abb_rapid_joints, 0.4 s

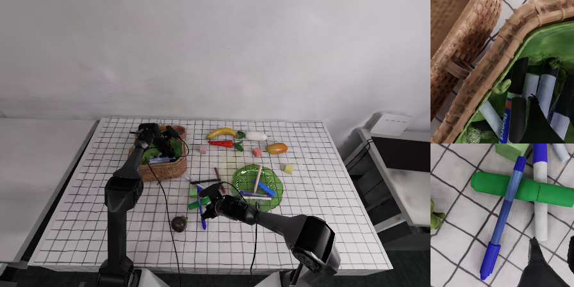R joints 53 100 -59 -16 31 32, 255 -5 67, 34 22 -92, 55 -84 0, 29. L joints -2 132 -122 -10 72 45, 516 219 88, 19 -18 -97, -73 -68 -2, 31. Camera -65 10 894, 63 -2 -78, 1 -100 3
T_ROB_R: MoveAbsJ [52.5,99.7,-58.6,-15.6,31.3,32.3], vmax, fine, tool0;
T_ROB_R: g_MoveTo 28.6;
T_ROB_L: MoveAbsJ [-2.4,132.1,-122.2,-10.3,71.7,44.6], vmax, fine, tool0;
T_ROB_L: g_MoveTo 30.5;

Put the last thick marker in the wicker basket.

T_ROB_R: MoveAbsJ [50.5,108.8,-59.5,-18.1,23.0,34.2], vmax, fine, tool0;
T_ROB_R: g_MoveTo 29.2;
T_ROB_L: MoveAbsJ [-3.2,124.1,-118.2,-9.7,69.3,43.0], vmax, fine, tool0;
T_ROB_L: g_MoveTo 30.3;
